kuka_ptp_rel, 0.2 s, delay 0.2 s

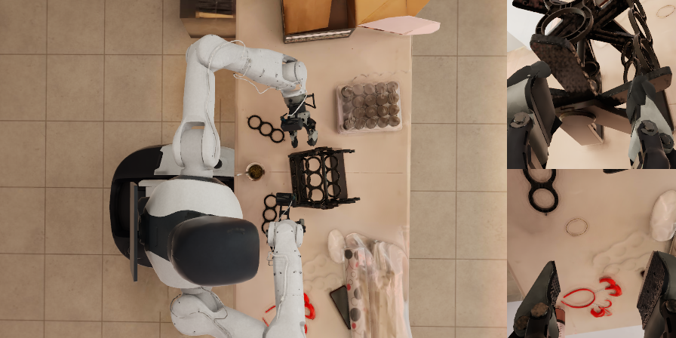R joints 33 -77 -30 -116 9 8 61, 297 -18 255, 13 2 -99, 99 -2 13, 66. L joints 71 -9 -46 -93 85 -27 60, 338 272 285, 22 -95 -23, -88 -9 -46, 56. Camera 199 180 2010, -2 0 -100, 100 1 -2

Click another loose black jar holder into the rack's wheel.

R: PTP_REL {A1 -5.83, A2 -2.54, A3 -3.47, A4 0.66, A5 -2.25, A6 5.09, A7 -3.10}
R: GRIP(67.3)
L: PTP_REL {A1 -2.23, A2 -1.27, A3 -0.23, A4 1.28, A5 -0.62, A6 -5.82, A7 -1.29}
L: GRIP(56.6)
